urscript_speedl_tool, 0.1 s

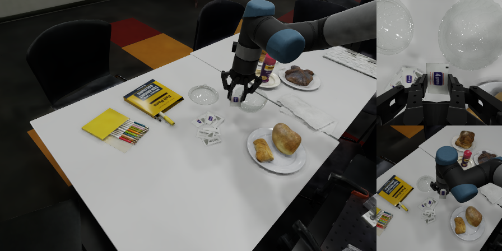R 204 512 667, 0 100 -1, 99 0 -16, 33. Camera 608, 5 71 71, 100 -7 0

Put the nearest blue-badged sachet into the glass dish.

speedl(in_tool([0.056, 0.074, 0.007, 0.00, 0.02, -0.10]), a=5)
rq_move(156)
